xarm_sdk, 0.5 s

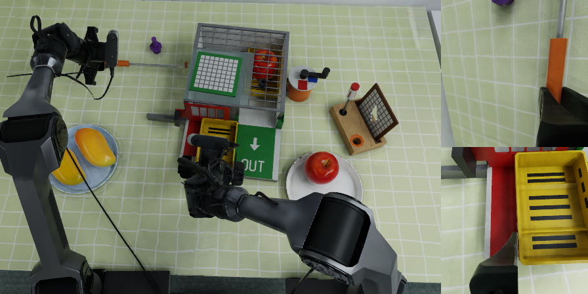R 283 27 44, 57 -5 -82, -10 -99 -1, 92. L 567 336 45, 42 -15 -90, -91 3 -42, 16. Camera -6 0 850, 38 2 -92, 4 -100 0
right.set_servo_cartesian([283.1, 26.6, 44.2, -179.6, -34.9, -6.2])
right.set_gripper_position(779)
left.set_servo_cartesian([566.7, 336.1, 44.6, -154.7, -7.4, -95.2])
left.set_gripper_position(134)

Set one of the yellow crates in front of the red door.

right.set_servo_cartesian([281.9, 51.3, 46.0, -179.3, -34.6, -6.2])
right.set_gripper_position(682)
left.set_servo_cartesian([566.6, 336.2, 44.5, -154.6, -7.4, -95.2])
left.set_gripper_position(0)
